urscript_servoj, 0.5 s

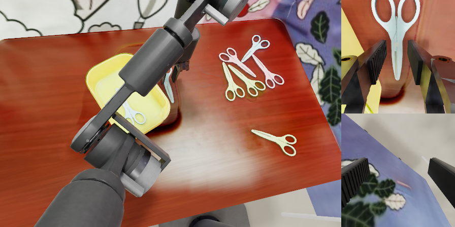R joints -52 68 95 -104 27 144 49, 457 -419 150, -3 3 -100, -71 -70 0, 74. L joints -130 -98 135 -76 -21 114 -58, 540 202 32, -2 9 -100, 17 -98 -9, 29. Camera 197 277 641, 35 -11 -93, -11 -99 8
servoj([-0.9041, 1.1818, 1.6550, -1.8099, 0.4689, 2.5190, 0.8532]) # right
rq_move(2) # right
servoj([-2.2728, -1.7173, 2.3489, -1.3242, -0.3625, 1.9903, -1.0125]) # left
rq_move(155) # left

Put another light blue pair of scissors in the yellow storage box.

servoj([-0.9010, 1.1854, 1.6519, -1.8106, 0.4677, 2.5209, 0.8549]) # right
servoj([-2.2677, -1.6845, 2.4023, -1.3158, -0.4057, 1.9404, -1.0479]) # left
rq_move(151) # left
